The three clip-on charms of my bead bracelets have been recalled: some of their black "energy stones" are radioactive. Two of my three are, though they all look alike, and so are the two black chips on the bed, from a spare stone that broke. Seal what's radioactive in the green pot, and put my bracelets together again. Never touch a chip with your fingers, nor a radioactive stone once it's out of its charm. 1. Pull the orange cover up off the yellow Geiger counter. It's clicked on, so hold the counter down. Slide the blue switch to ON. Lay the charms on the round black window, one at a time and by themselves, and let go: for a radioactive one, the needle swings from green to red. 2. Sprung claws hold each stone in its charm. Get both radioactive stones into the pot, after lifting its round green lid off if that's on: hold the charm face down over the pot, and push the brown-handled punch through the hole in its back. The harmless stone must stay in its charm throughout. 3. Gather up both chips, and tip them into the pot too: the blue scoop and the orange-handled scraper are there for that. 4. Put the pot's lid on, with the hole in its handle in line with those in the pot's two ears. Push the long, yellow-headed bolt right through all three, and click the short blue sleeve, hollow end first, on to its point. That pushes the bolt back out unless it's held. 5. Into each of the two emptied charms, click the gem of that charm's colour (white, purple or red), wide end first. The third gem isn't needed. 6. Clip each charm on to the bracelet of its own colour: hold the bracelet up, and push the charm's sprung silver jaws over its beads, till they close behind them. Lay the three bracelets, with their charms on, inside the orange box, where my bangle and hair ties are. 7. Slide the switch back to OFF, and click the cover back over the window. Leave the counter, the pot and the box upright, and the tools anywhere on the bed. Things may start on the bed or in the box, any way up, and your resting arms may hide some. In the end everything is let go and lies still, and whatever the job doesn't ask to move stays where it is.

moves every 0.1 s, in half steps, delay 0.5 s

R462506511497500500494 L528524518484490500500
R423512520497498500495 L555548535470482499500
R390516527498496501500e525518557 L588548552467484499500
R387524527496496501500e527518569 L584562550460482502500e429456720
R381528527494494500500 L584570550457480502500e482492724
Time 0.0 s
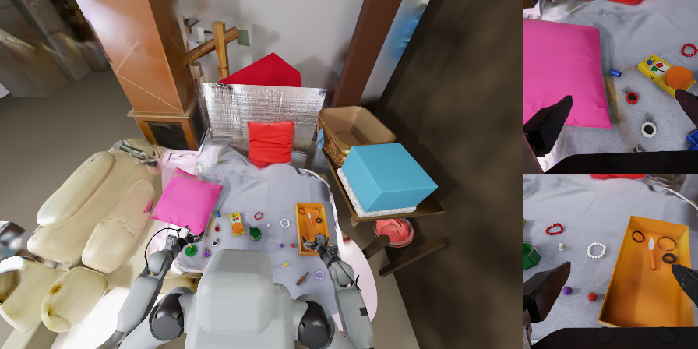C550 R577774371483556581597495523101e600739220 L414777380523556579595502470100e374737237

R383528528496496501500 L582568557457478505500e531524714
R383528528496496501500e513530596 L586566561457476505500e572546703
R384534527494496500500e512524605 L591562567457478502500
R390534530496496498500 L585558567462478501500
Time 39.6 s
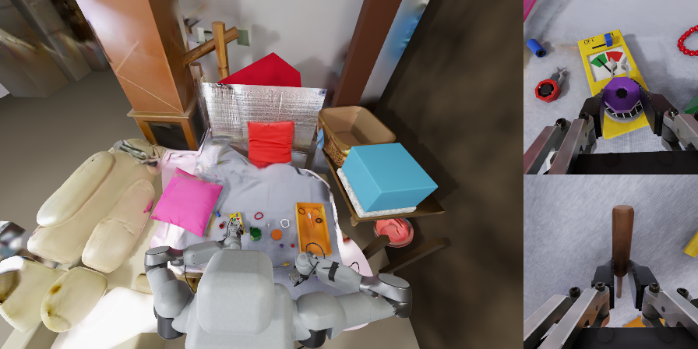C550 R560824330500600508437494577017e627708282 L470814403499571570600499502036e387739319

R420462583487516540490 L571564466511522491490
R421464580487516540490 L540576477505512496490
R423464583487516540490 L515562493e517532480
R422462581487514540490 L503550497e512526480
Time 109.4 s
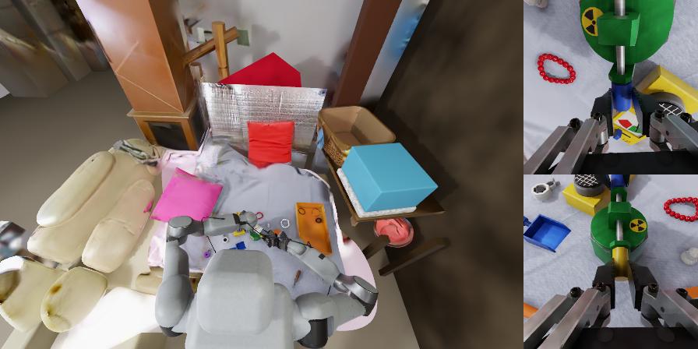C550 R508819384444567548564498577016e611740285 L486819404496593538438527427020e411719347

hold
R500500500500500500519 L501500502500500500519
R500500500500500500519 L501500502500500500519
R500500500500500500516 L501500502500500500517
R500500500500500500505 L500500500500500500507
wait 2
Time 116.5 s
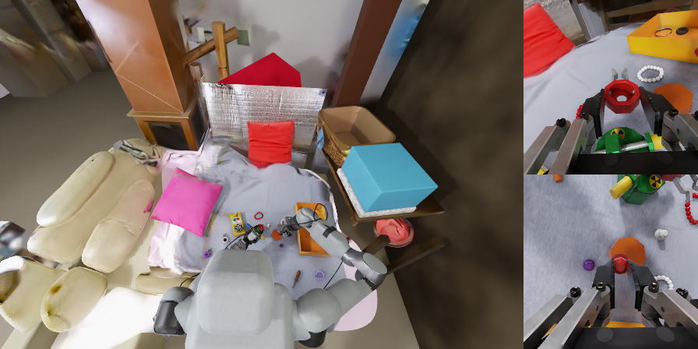C550 R532800384465592517481476595016e615719304 L516804394562531572567527431036e409771271

R498494507
R500494506
R498492504
R498492504
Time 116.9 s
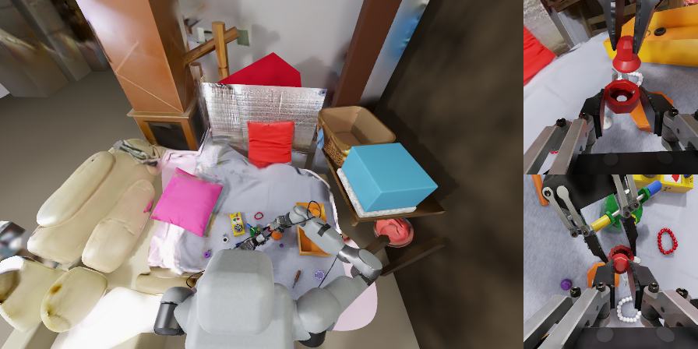C550 R523796387462590521474468591016e613719307 L525808393566531568562529427036e413772276

R500494506
R500494506
R500494506
R500494506
R500494506
R498494504
R500496503
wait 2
R494520508497498505490
R490544513493496511490
R496544511495500507490
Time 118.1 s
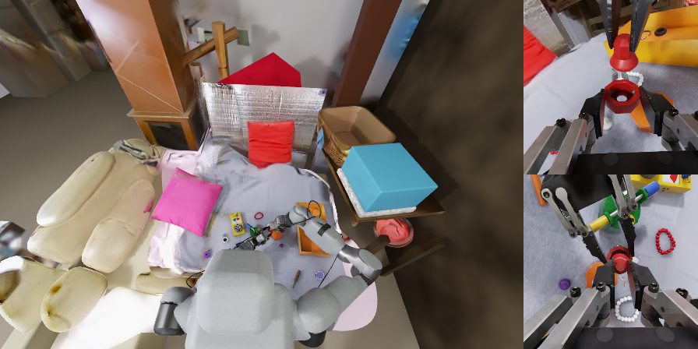C550 R523795388462590521474468591016e613719307 L525808393566531568562529427036e413772276

R502532506
R498518501
R497518500
R498518501497508503490
R498518501497516505490
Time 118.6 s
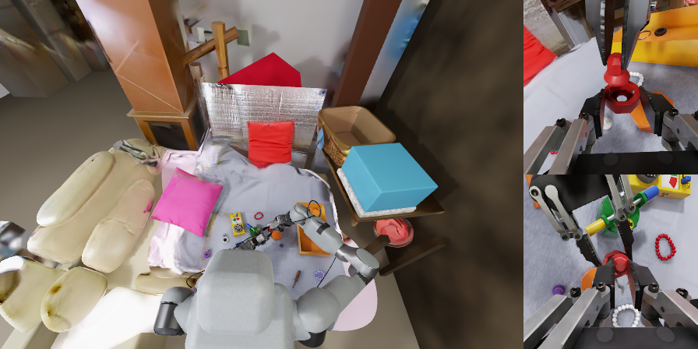C550 R522800390457588519474468591016e611721308 L525808393566531568562529427036e413772276

R500520503495522507490
R501520502495522507490 L503492497
R505520503497522505490 L506490498
R507524505498524504490 L510488497
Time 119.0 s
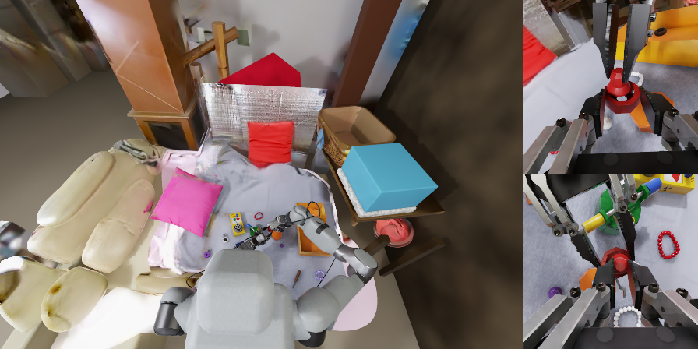C550 R521803391457588520476468592016e611723308 L525809393566531569562529427036e413772276

R511520504498516501490 L512484495
R513514503499506498490 L513482494
R514504501 L515478496
R516498500 L515478496
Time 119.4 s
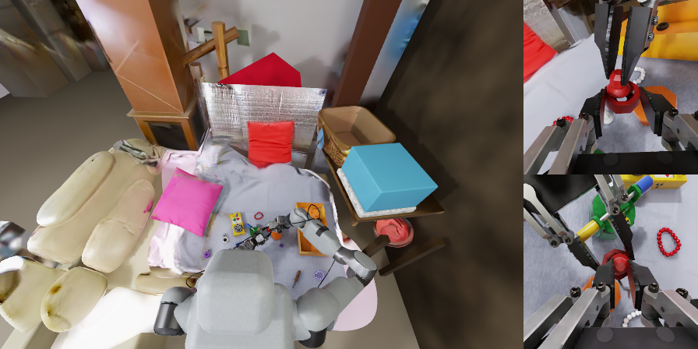C550 R519805391454586523491470595016e611725306 L523811394565533569562529427036e413772276

R516500500 L515478496
R513504500 L513482497
R511508501 L510486497
R511508501 L510486497
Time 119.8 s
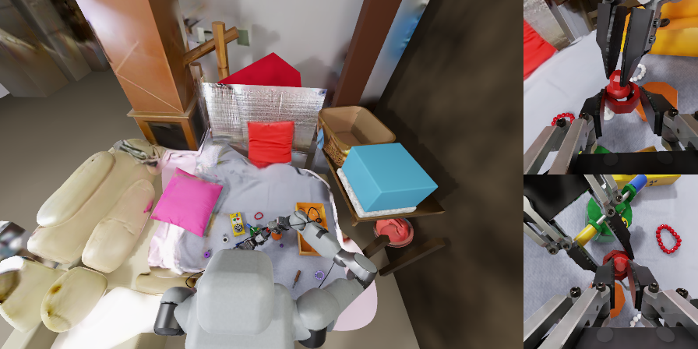C550 R519805392454585525497470595016e611727305 L522812394564533569562529428036e413772276

R511508501 L510488497
R511508501 L510488497
R511508501 L510486497
R511508501 L509486498
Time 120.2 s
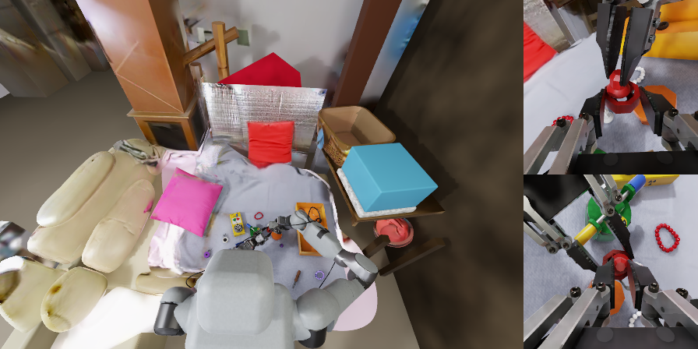C550 R520804391455585526497470595016e612726304 L523810393565532569562529427036e413772276

R511508501 L509488498
R510508502 L510488497
R510508502 L510488497
R511508501 L509488498
R511508501 L509488498
R513494497 L509488498
R513482494 L509488498
R510484494 L506492498
R506494492
R502500493 L497508500
R500504494 L494510502
R500504494 L494510502
R502504496 L494510502
R502504496 L494510502
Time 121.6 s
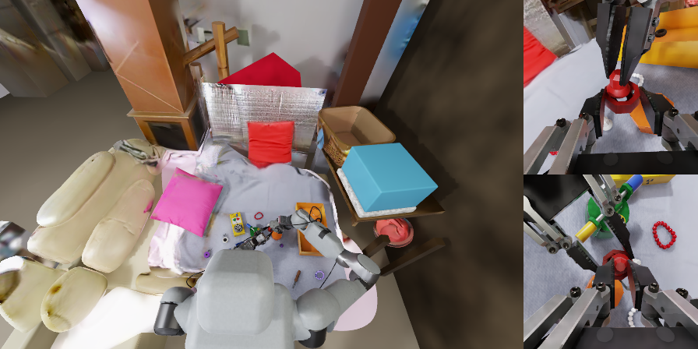C550 R522801391456586526498470595016e613725303 L525807393566530568562529427036e413772276

R499504496 L494510502
R499504496 L494510502
R502504496 L494510502
R502504496 L493510501
R499504496 L493508501
R499504496 L493508501
R500504494 L493508501
R502504496 L494508500
R500504497 L496508501
R500504497 L494508502
R500504494 L496506501
R500504494 L494506500
R500504497 L494506500
R500502497 L496506501
R500502497 L496506501
R503502495 L496506501
R505500493 L496506501
R505504496 L494506500
R500510497 L496506501
R499512498 L497504500
R497512500 L497504500
R497516500500492497490 L497504500
R498518501502482493490
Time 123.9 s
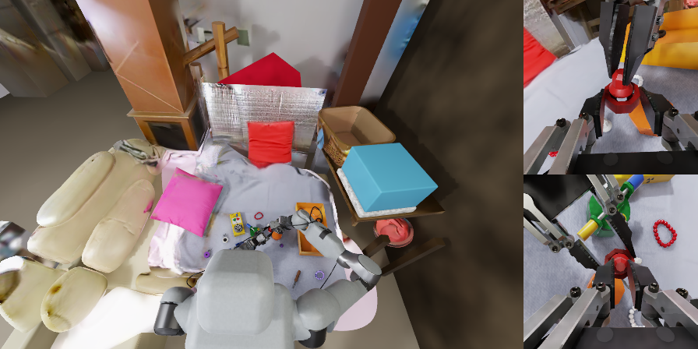C550 R522801390456586526498470595016e613724303 L525807393567530568562529427036e413772276

R498520501501478492490
R500520503502480493490 L502494499
R503522503502480493490 L503492500
R505524503501480492490 L506490498
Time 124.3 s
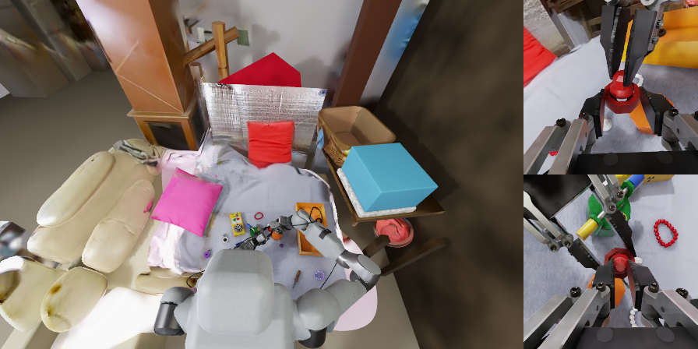C550 R522803391456586526496469595016e612725304 L525808393566531568562529427036e413772276

R507516505500490494490 L509488498
R507510502 L507492499
R507502499 L506492498
R509494498 L506490498
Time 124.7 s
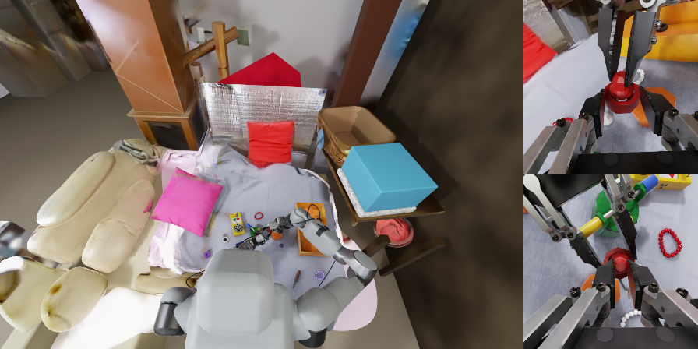C550 R520805391455587520479468592016e610725307 L524810393565532569562529427036e413772276

R509496498 L507490499
R506500498 L504494499
R506502498 L504496499
R504502499 L504496499
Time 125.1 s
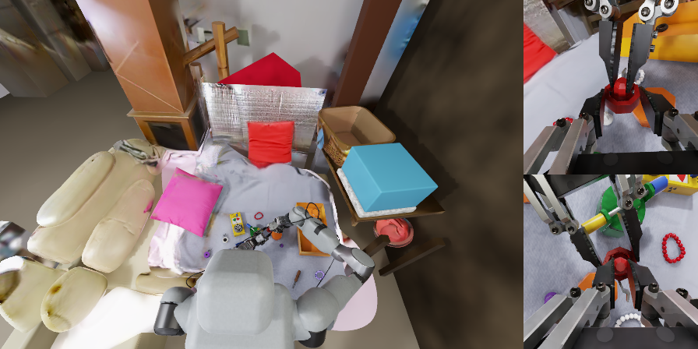C550 R520807391456588518474468591016e609724309 L524810393565532569562529427036e413772276

R504502499 L503496500
R504502499 L503496500
R504502499 L503496500
R504504499 L503496500
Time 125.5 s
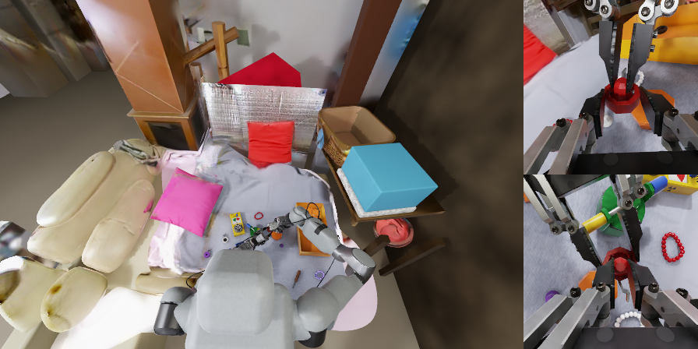C550 R521806391456588519474468591016e610724309 L524809393566531568562529427036e413772276

R503504497
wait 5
R503502500499500498514
R503502500499500498510
R501502502500500500508
L496504501
L496504501
L497504500
R504478492 L469504482
R510456487 L442504462
R518442487 L419506450
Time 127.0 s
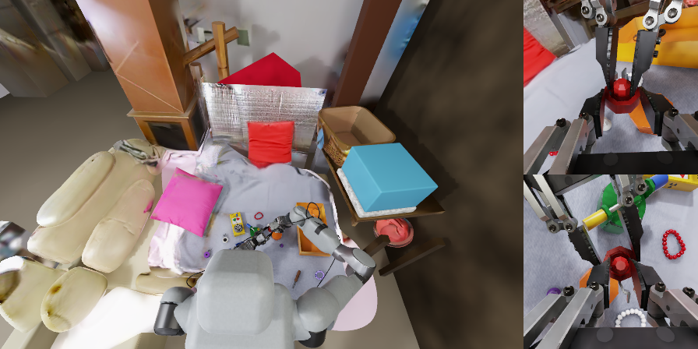C550 R522806391457588519474468591024e610723308 L525808393566530568562529427036e411772275

R512434493 L417506445
R494476524499522511500 L426508450
R480518556497546521500 L439506455
R476550565492556525500 L465506474
R476552567492558525500 L485508489
R475548573493560526500 L497504497
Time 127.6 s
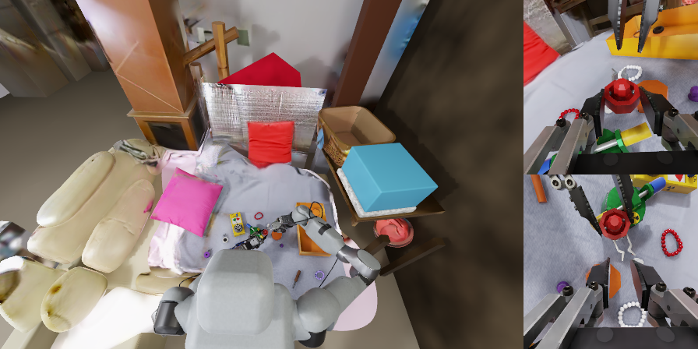C550 R525798388457589518474469591025e612722306 L512807385566530568562529427036e403768268

R474550572493560526500e448584488 L497506497
R474550572493558526500e438586489 L496506498
R471550571493560529500 L496506498
R477550572492560528500 L497506500
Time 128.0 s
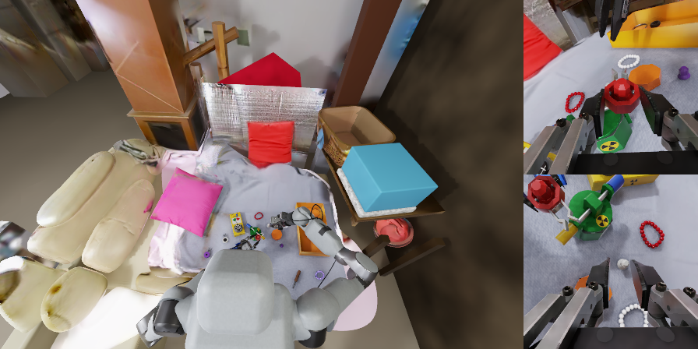C550 R521803402453582533515471594025e609729305 L504808379566530568562529427036e395764262

R476550567492558528500 L499506498
R479540559494550524500 L499506498
R485536547495540519500 L499506498
R495518528498522510500e471512506 L497506500
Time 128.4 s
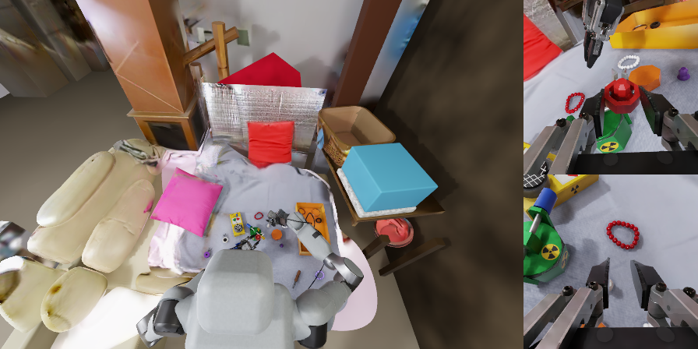C550 R516813418456574550558481579025e597745303 L504808379566530568562529427036e395764262

R498504510498506504500e499496508 L497504500
R502494506
R500492506
R500494503
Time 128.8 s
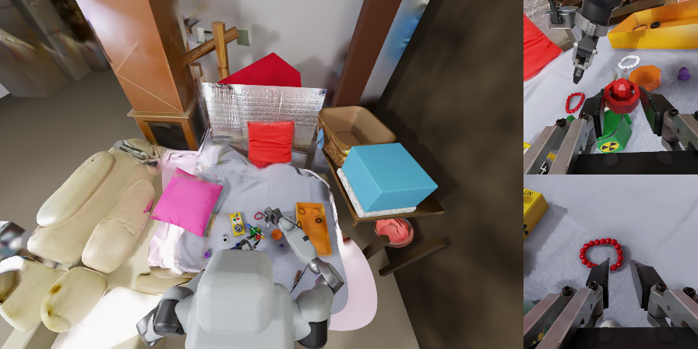C550 R512822430464570562584495554025e583757303 L504808379566530568562529427036e395764262

R500494503
R500494503
R500496503
R500496503
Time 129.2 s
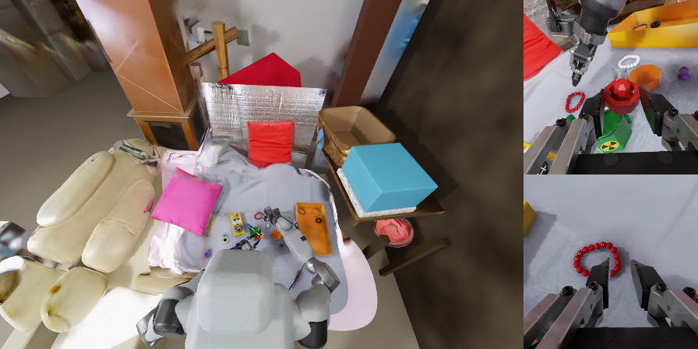C550 R511823431465570562586497552025e580758304 L504808379566530568562529427036e395764262

R500496503
R500496503
R498496501
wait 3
R495520509
R489542517
R486554514
R489552512
R495538509e488492520
R495528507e495490519
R498514504500498500475
R501506502500498500475
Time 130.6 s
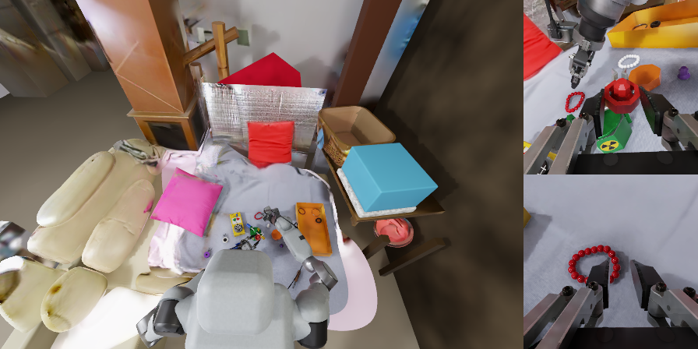C550 R510828434465570562586497552025e577758306 L504808379566530568562529427036e395764262

R496502498500498500484
R499502498500500500490
R499502498500500500490
R500502500500500500490
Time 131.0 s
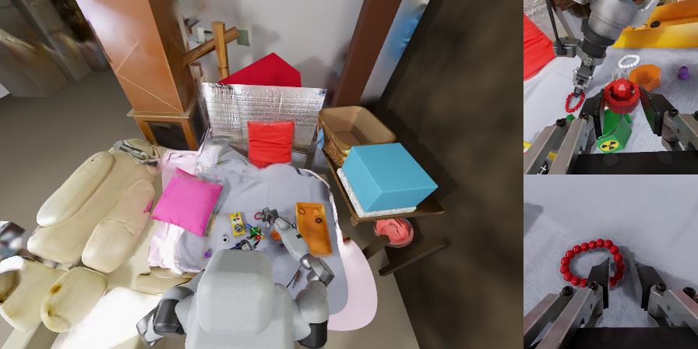C550 R509833436464570562586497552016e575757309 L504808379566530568562529427036e395764262

R500472500 L502496506513510515490
R499446498 L503492510526520528490
R517444473491502508490 L505484519534524534490
R535460445483502514490 L508484519537526537490
R555472425477504516490 L510484518535526539490
R554472418476504518490 L509482516535526539490
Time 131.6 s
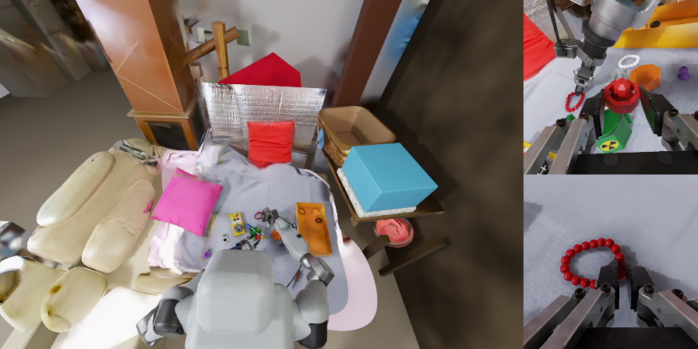C550 R509833435464570562585497552011e577757308 L504808379567531568559534426036e394764264

R550466419477504519490e587456461 L509480516537526537490
R554468418477504519490e603428473 L510480518535526536490
R557472418476502515490 L511482517535526536490
R552472419477502516490 L511480517535526536490
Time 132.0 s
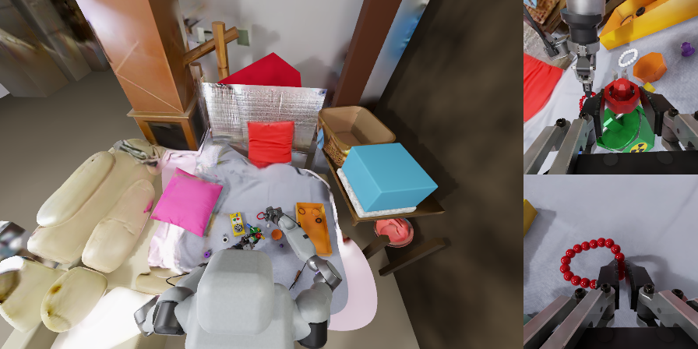C550 R516824426460574554586510550011e587754303 L504807383570534563532565431036e389761273

R541478431480500514490 L510482512530524532490
R536486441482500510490e550440484 L509482511525520526490
R515492469491500505490 L526494509514512514490
R505498491 L542506509505504503490
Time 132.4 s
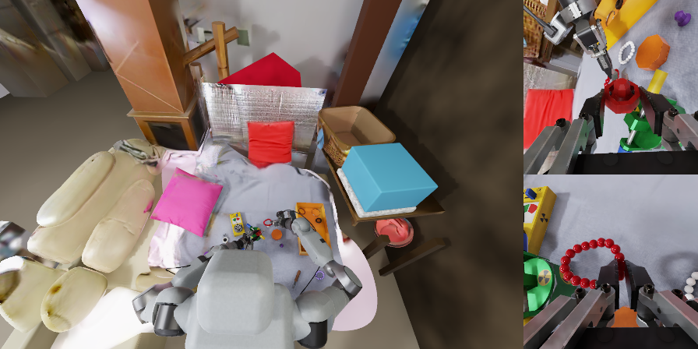C550 R527818409450576543585531543011e603744295 L505804386571538560499585447036e385757283

R495500497e506484508 L532508504
R496500498e506484508 L511504501
hold
hold
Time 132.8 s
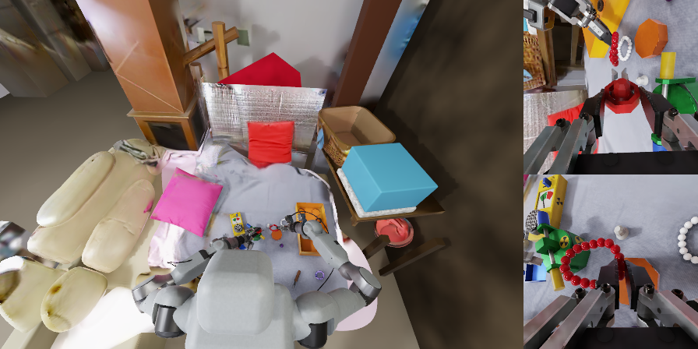C550 R535814399445576535582542538011e613733292 L506802389571541557477590464036e384754290

hold
hold
L507502502500502497490
L514504504
